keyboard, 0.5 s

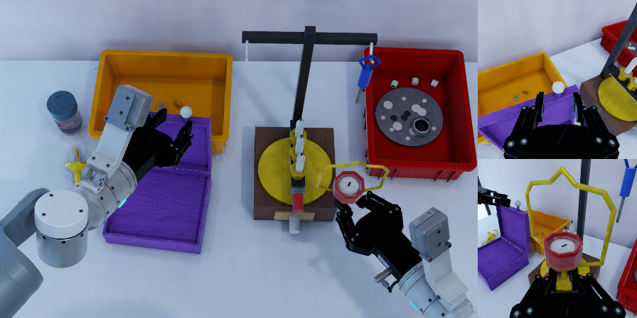R 154 862 364, -57 12 81, 82 0 57, 17. L -97 845 476, 44 42 79, 88 0 -48, 38. Camera 1056, 0 90 44, 100 0 0

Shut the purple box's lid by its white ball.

R> a1 r1 x17 L> d9 f9 w16 x1
